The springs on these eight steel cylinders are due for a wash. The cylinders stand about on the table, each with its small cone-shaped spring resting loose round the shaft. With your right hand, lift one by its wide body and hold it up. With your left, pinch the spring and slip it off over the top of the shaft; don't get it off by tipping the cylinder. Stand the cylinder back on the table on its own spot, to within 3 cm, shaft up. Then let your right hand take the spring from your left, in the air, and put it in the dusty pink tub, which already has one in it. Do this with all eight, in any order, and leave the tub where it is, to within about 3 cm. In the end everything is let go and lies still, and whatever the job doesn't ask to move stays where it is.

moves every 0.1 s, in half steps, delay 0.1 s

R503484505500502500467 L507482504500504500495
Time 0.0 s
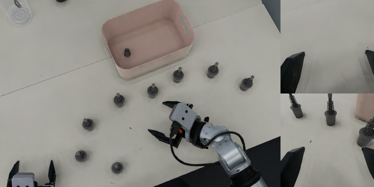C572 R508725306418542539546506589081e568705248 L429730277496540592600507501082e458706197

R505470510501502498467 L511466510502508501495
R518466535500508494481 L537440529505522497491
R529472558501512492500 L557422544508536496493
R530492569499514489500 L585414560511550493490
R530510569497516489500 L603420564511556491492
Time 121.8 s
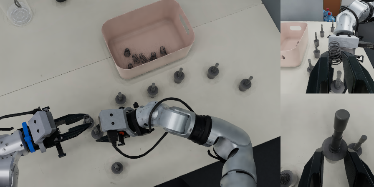C572 R468718290419555480477501597025e548693283 L469687294591514540541496409017e431683229

R451566450505476497490 L447472495510474489490
R467556461505482497490 L466476501510480491490
R477550469505486497490 L477480501508484494490e502508482
R487540481503492497490 L487484500506492496490e503510491
R492534485503494499490 L492492499503494499490
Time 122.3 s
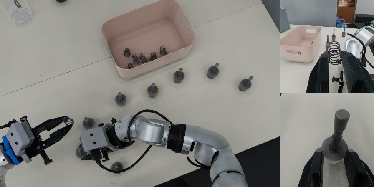C572 R458730280423556469463500593025e538696280 L460683293584505554554498416017e430683222

R499526491 L494496500
R500522494
R500514494 L496500501
R501512492 L496500499
R503508492501498498524
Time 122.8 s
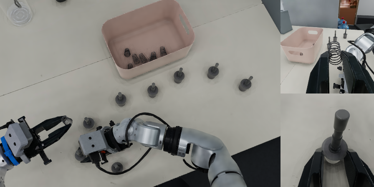C572 R457733280423556469462499593025e536697279 L460683293584505555555498416017e430684221

R503506492501498498524
R509496499501498498516
R520486504
R534466518497502501500
R542448527496506507500
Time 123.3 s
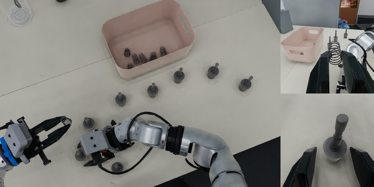C572 R459732280423556469462498592047e539697280 L459683293583506555555498417017e430684221

R554428539493508515500 L515506507500506500490
R566414549490512518500 L527514515500510500490
R584404558490516524500 L556530529500520500490
R594398559489516528500 L576546538497526501490
R606400557492518531477 L600556546497532501490
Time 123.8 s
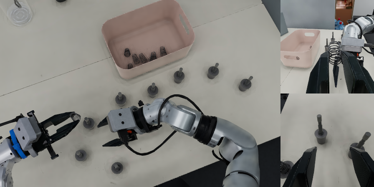C572 R478714293414544476473500596047e556692280 L468685297589503546546499411017e433687229

R610404556493518534477 L610564550497534503490
R603416551495520534487 L607562546496532505490
R592424552496520532500 L594558542496528507490
R569440551496520530500 L578546532496522507490
R551452549497520528500 L568536525498516506490
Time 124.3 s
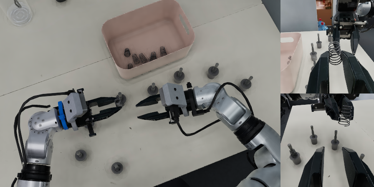C572 R499698304403522487487500599025e571688273 L490695307597503525525498403017e443693246

R520470536499516521500 L550524515501510504490
R497486522498512512500 L539514509501508504490
R492496512499506504500 L524504504501506504490
R497500508 L517500499
R503504505 L513500498
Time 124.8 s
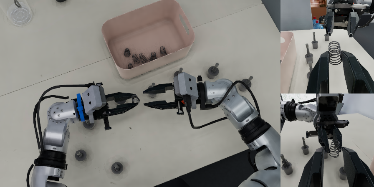C572 R499694309401511493493499600025e571689272 L496699310598505521522497402017e448694252

R503506503 L511498497
R503506503 L511498497
R503504503 L511498497
R504502501 L509498499
L506498500
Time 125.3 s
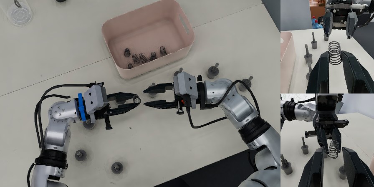C572 R500694309401512494494500600025e571689272 L498699309598506520520498402017e448693252

hold
hold
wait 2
R491502501494502498500
R482506502487502496500
R474508502485502493500
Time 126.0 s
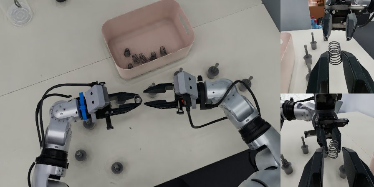C572 R499695309401514495495503600025e571689272 L498699309598506520520498402017e449693253

R471508499487500496500
R476508496492500497500
R482506498
R486502497
R488500498
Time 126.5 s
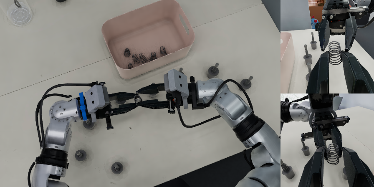C572 R495696309401515495496509600025e569689274 L498699310598506520520498402017e449693253

R494502498500498500482
R496502499500498500482
R498502499500500500491
R498502499501500498493
R498500499501498498493 L498498499501500498518
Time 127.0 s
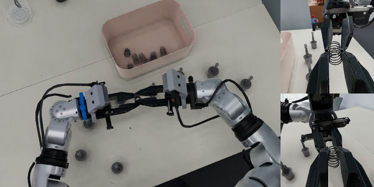C572 R495696309401515495496509600014e569689275 L498699310598506520520498402017e448693253

R498500499500498500493 L498498499501500498518
R504496512501504496490 L481498494500498500513
R511488525501512492490 L467498487
R507488555502528482490 L435498468499494504500
R498486575501538477490 L414498454498490506500
